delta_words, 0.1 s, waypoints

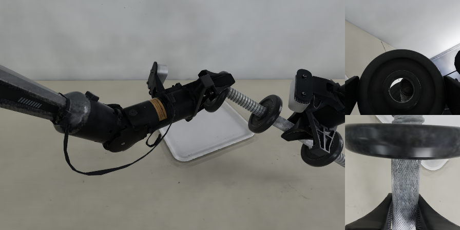R 254 321 308, -32 89 32, 39 -19 90, 24. L 87 248 356, 84 5 53, 32 -85 -42, 94. Camera 446, -1 66 75, 100 2 0

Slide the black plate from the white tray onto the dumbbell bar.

R left 1 near 1 ccw 1 close 24 L right 18 up 4 near 3 cw 5 tipleft 1 close 41
